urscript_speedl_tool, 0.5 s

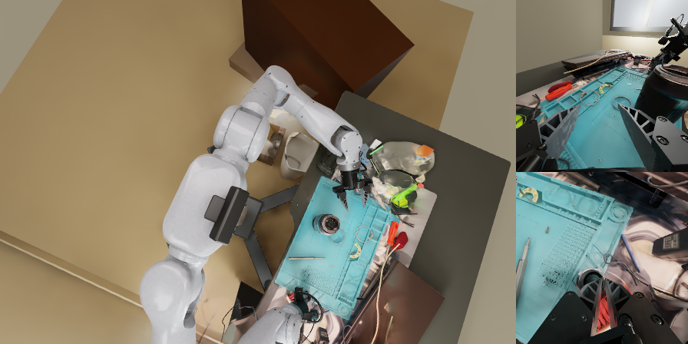R 180 1006 -304, 45 89 -2, -3 -1 -100, 3. L 362 942 45, 24 41 -88, -96 -1 -27, 60. Camera 1039, 0 98 19, 100 0 0

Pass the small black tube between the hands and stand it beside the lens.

speedl(in_tool([0.086, -0.045, -0.052, 0.06, -0.01, -0.11]), a=5) # right
rq_move(255) # right
speedl(in_tool([0.000, 0.000, 0.000, 0.00, 0.00, 0.00]), a=5) # left
rq_move(70) # left
